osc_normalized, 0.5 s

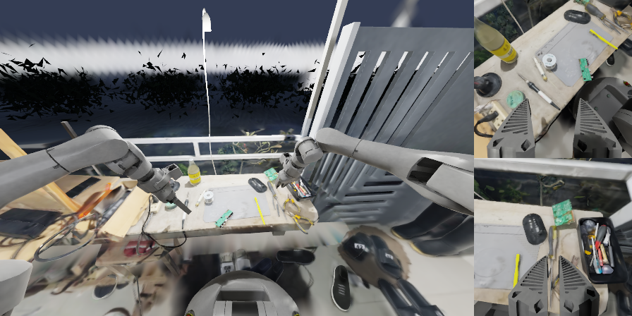R 607 -218 111, 36 6 -93, 19 -98 1, 27. L 458 296 136, 24 -20 -95, -65 -76 0, 119. Base. Camera 45 27 666, 84 1 -54, 1 -100 0

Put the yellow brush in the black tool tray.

[-0.327, 0.707, -0.224, 0.008, -0.066, -0.005, 0.42, 0.000, 0.000, 0.000, 0.000, 0.000, 0.000, -0.98, 0.000, 0.000, 0.000]
